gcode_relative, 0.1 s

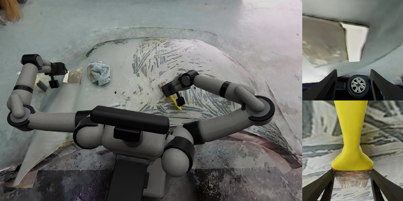R 405 -100 991, 28 25 -93, -65 76 0, 50. L 417 553 997, 42 4 -91, -23 97 -6, 47. Base. Camera -62 -57 1797, 43 5 -90, 16 -99 3

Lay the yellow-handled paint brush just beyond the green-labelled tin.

T1 G91 G1 X1.7 Y-4.1 Z14.7 A0.4 B0.4 C-1.2 S8.0
T2 G91 G1 X0.0 Y0.0 Z0.0 A0.0 B0.0 C0.0 S48.1
